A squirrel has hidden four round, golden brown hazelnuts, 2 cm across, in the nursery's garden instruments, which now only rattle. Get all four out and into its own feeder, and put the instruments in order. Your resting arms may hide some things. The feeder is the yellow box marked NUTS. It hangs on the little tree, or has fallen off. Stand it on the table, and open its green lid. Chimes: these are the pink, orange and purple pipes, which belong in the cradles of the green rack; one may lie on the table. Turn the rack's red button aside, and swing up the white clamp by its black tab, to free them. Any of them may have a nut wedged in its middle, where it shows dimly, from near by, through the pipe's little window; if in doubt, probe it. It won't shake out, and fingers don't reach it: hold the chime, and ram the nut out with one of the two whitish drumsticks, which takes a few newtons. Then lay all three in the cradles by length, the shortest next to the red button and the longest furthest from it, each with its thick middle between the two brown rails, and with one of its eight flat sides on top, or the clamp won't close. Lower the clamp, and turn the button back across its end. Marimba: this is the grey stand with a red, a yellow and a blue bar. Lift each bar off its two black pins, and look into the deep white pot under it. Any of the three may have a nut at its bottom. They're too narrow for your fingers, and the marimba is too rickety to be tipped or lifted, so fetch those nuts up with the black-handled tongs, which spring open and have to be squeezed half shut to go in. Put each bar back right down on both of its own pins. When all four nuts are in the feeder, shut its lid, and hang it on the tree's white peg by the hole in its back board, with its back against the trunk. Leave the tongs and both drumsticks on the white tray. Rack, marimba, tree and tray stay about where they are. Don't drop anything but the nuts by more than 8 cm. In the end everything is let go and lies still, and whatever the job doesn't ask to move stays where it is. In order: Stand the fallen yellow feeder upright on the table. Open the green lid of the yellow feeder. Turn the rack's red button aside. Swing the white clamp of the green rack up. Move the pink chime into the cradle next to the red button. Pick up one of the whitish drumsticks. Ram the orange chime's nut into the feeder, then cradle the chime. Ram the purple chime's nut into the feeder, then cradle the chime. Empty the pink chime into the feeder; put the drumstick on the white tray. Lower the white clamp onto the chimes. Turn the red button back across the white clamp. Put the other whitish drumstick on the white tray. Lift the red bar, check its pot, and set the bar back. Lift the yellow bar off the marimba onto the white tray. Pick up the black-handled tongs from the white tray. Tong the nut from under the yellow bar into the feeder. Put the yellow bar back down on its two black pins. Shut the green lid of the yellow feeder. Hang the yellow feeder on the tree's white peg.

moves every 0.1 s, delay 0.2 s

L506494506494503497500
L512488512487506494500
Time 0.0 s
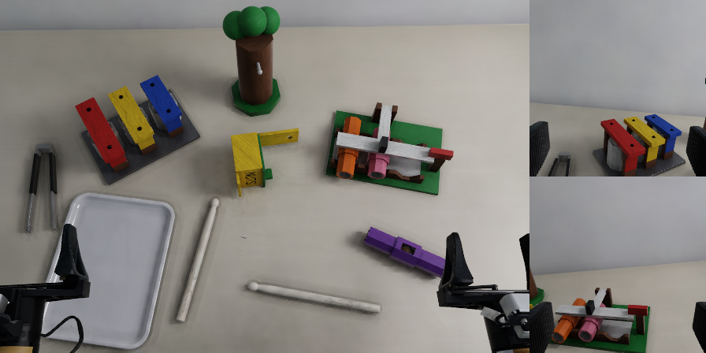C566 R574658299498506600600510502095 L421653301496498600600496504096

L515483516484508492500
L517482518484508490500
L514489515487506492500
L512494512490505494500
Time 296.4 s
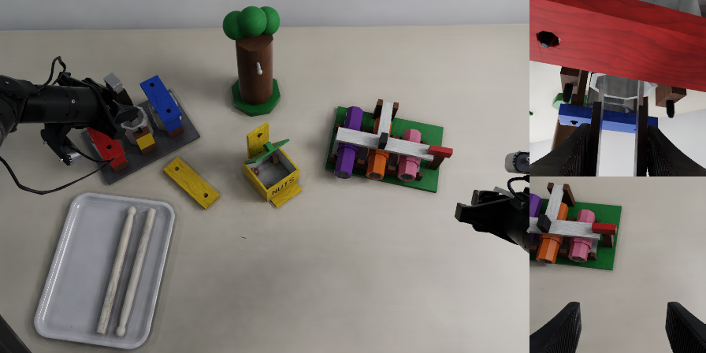C566 R582662314505578563599502489057 L436688370552572546431504572037

hold
L501499500500500501489
L500500500500500501489
L500500500500500500493
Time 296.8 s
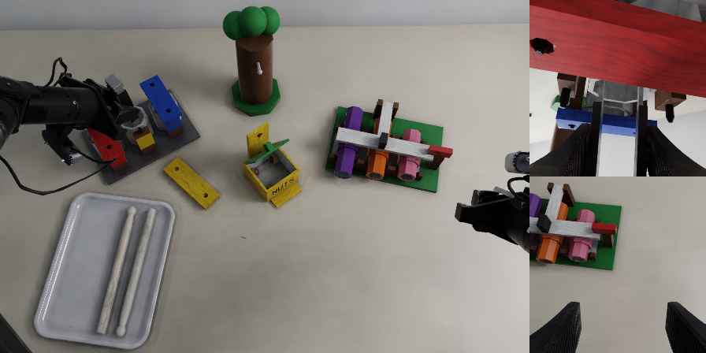C566 R582662314505578563599502489057 L436688370552572546431504572034

L499499499500500500493
L499500499500500500493
L499487499
L499475499
L499464499
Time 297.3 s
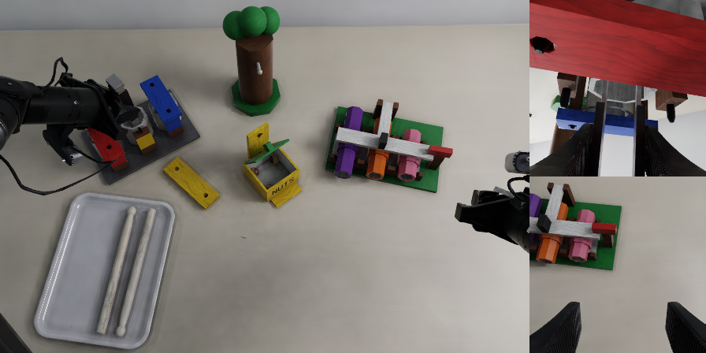C566 R582662314505578563599502489057 L436688370552572546431504572033

L499455499
L499454499
L499455498
L499456498
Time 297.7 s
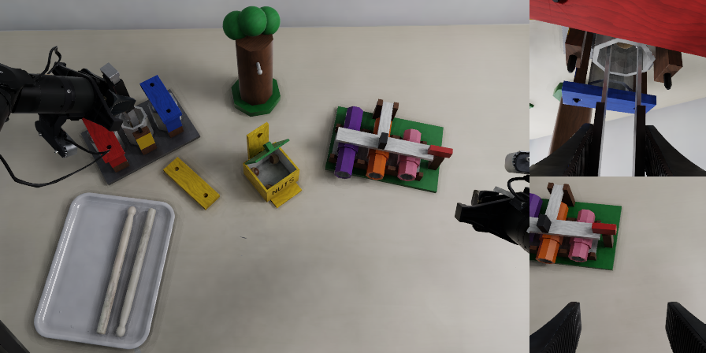C566 R582662314505578563599502489057 L436676370552572546431504572033

L499456497
L500468497
L499480498
L499490498
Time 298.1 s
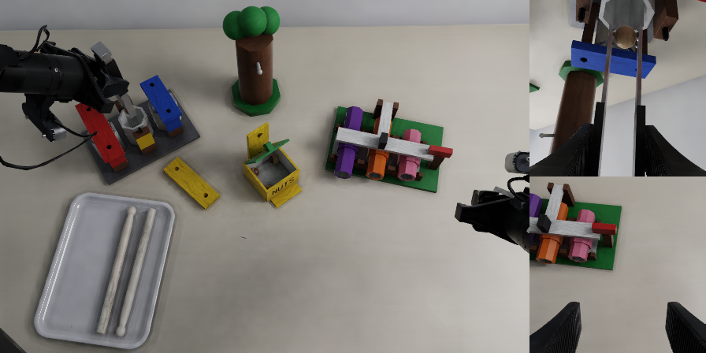C566 R582662314505578563599502489057 L437666370552572546431504572033

L499493499
L499493499
L498493499
L499494499
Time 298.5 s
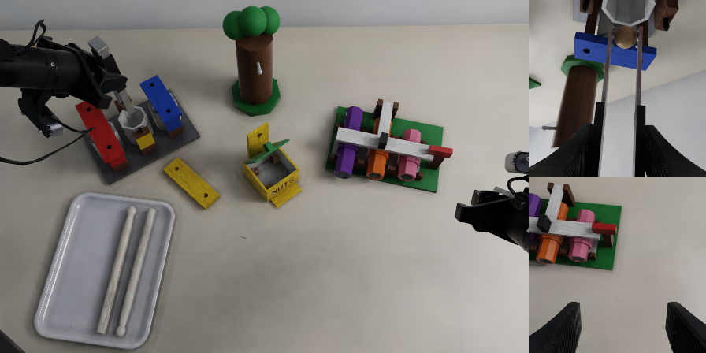C566 R582662314505578563599502489057 L437665370552572545431504572033

L499495500
L498497500
L498499500
hold
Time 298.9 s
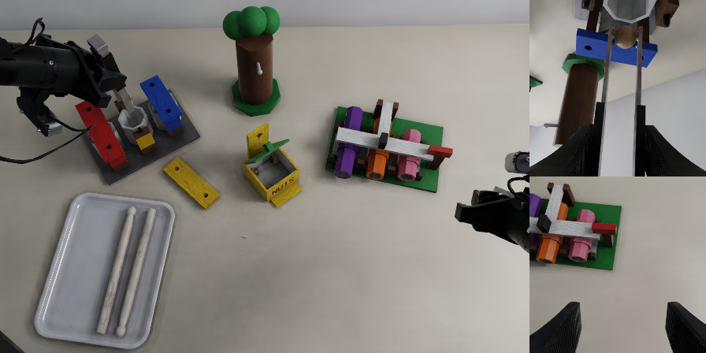C566 R582662314505578563599502489057 L437663370552572546431504573033

hold
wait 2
L514495496501504502490
L528491492501509504490
L537488489502512504504
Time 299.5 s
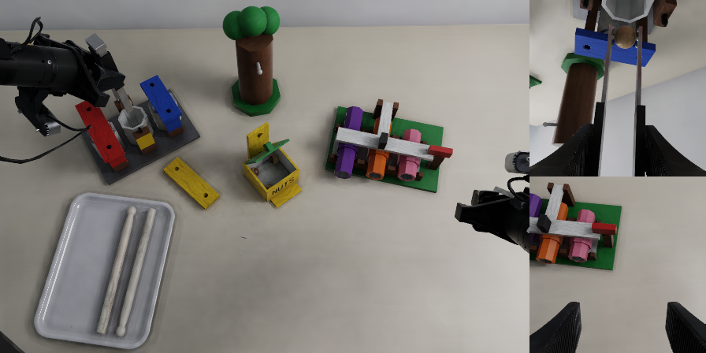C566 R582662314505578563599502489057 L437662369552572546432502573033

L544494485500513505500
L544501482498513506490
L543506481497513506490
L542508479497513507504
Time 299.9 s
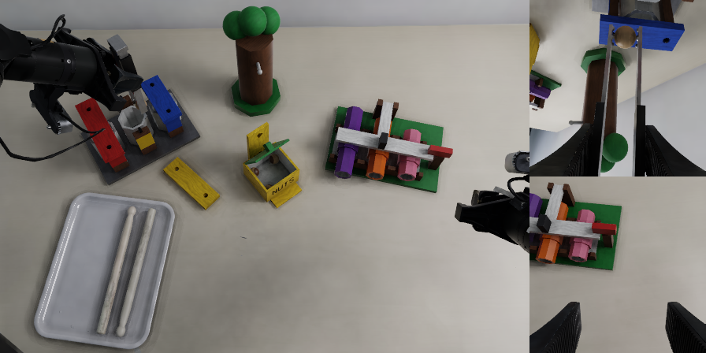C566 R582662314505578563599502489057 L450660365553575538443498582033

L541509478498513507500
L540509476498513507490
L539511474498513507490
L538512472498513507504
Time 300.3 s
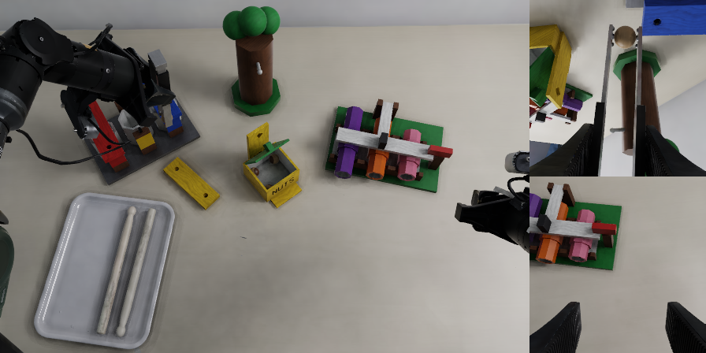C566 R582662314505578563599502489058 L463662358552580530456495590033

L537512472499513508500
L536512471500513508490
L536512470501513508490
L534512470501512507504
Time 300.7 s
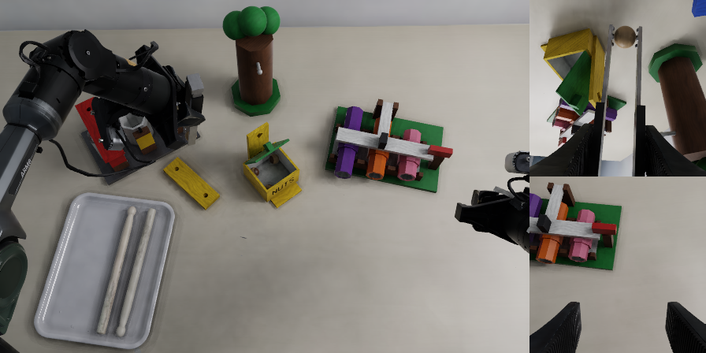C566 R582662314505578563599502489058 L473664350550584522469493595033

L534512471502512507500
L534511472504512507490
L532510474505512507490
L533510474506513506504
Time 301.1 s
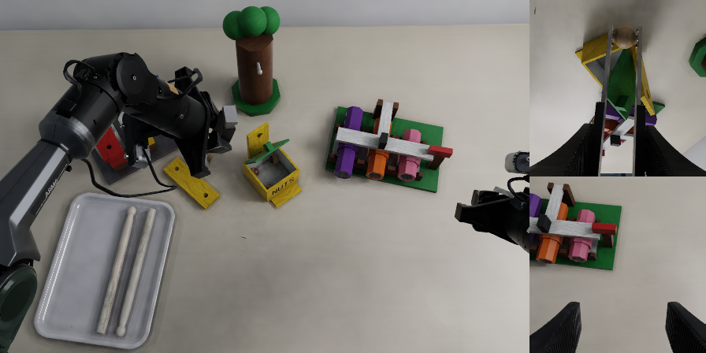C566 R582662314505578563599502489058 L485667338546588515487490599033

L534510475507513506500
L531509478507512505490
L535508487508512503490
L540507495510512502504
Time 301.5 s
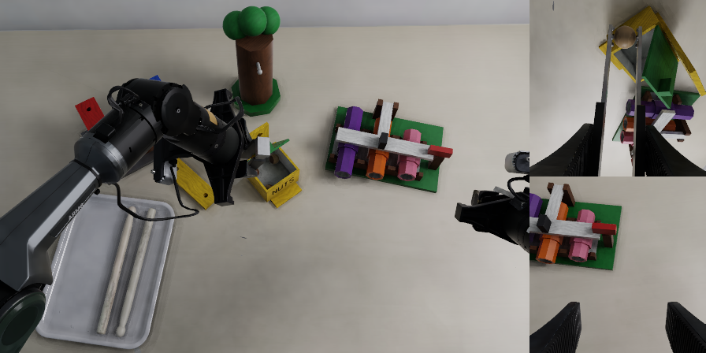C566 R582662314505578563599502489058 L495669331542589514501484599033

L538507501509510501500
L530511512508507500490
L520513520506504500490
L514513523505502500504
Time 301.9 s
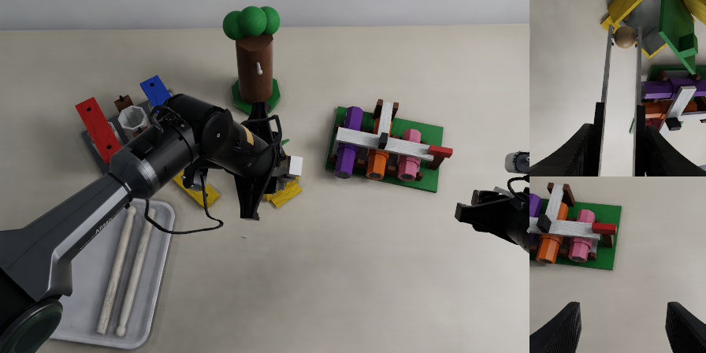C566 R582662314505578563599502489058 L506671330543589517512476596033

L511512521504502500500
L506512516503501499490
L503513512
L501513510502500499504
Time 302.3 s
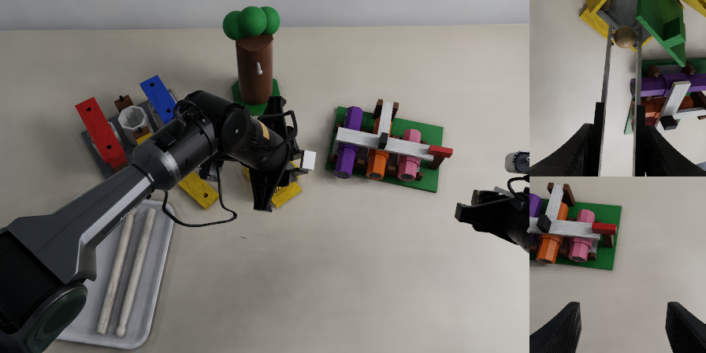C566 R582662314505578563599502489058 L509673334543588518514473595033

L500515508
L499516506500500500490
L499516506
L499516505500500500504
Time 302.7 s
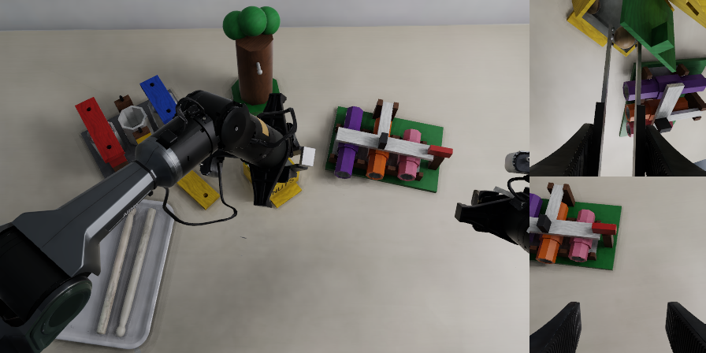C566 R582662314505578563599502489058 L508675336544587520514472595033

L500513504
L501510503500500500490
L502509502
L501508502500500500504
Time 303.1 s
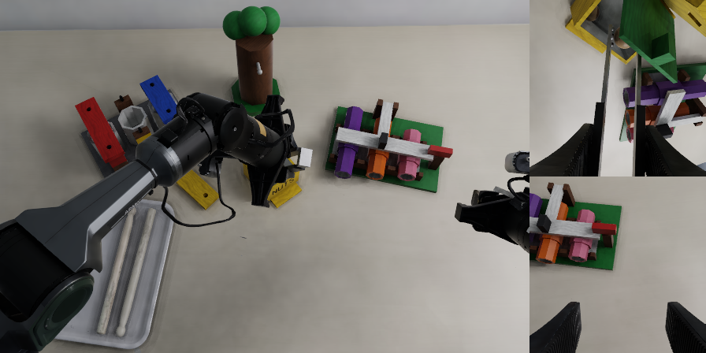C566 R582662314505578563599502489058 L508677337544588519515472595033

L501508502
L501508502500500500490
L501507502
L501504501500500500504
